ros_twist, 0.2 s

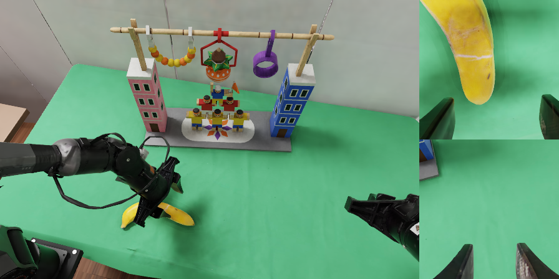R 216 -329 255, 62 -5 -78, -10 -100 -2, 29. L 193 68 73, -1 -35 -94, 97 -22 7, 57. Camera 10 -66 724, 49 11 -86, 21 -98 0

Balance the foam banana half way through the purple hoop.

right_twist: {linear: {x: 0.000, y: 0.000, z: 0.000}, angular: {x: 0.00, y: 0.00, z: 0.00}}
right_gripper: {position: 0.029}
left_twist: {linear: {x: -0.007, y: -0.009, z: -0.011}, angular: {x: 0.02, y: 0.07, z: -0.01}}
left_gripper: {position: 0.057}
